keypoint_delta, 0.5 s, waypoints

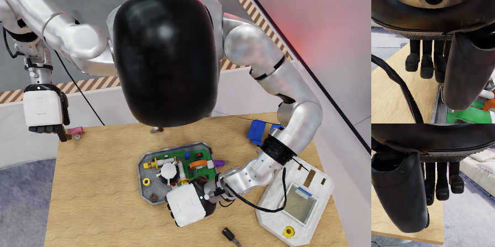R -369 653 264, 0 100 0, 22 0 -98, 33, tips 5 90 209, -10 171 199, -14 78 131, -32 80 122, -51 87 115. L 3 685 74, -1 85 53, 94 -17 29, 15, tips -58 -102 196, -69 -160 185, -50 -79 119, -66 -79 108, -83 -84 96. Camera 895, 0 92 40, 100 0 0

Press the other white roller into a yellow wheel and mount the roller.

R500499500498501507500501495t500502500i500499500m500500500r500500500 L508516496484492512512488521t500500500i500500500r500500500l500500500
